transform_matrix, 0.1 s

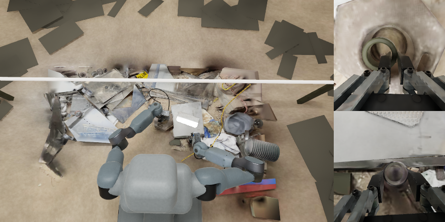R 323 -258 80, 41 4 -91, 10 -100 0, 37. L 477 2 67, -2 -14 -99, -98 18 -1, 10. Camera 62 -46 1572, 32 1 -95, 1 -100 -1
right matrix: 0.905 0.100 0.413 0.323 0.091 -0.995 0.041 -0.258 0.415 0.001 -0.910 0.080; gripper: 0.037
left matrix: -0.175 -0.984 -0.019 0.477 -0.974 0.176 -0.139 0.002 0.141 -0.005 -0.990 0.067; gripper: 0.010

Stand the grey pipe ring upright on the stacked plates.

right matrix: 0.901 0.100 0.421 0.327 0.087 -0.995 0.049 -0.253 0.424 -0.007 -0.906 0.109; gripper: 0.000
left matrix: -0.177 -0.984 -0.027 0.474 -0.974 0.179 -0.141 0.000 0.144 0.001 -0.990 0.058; gripper: 0.000
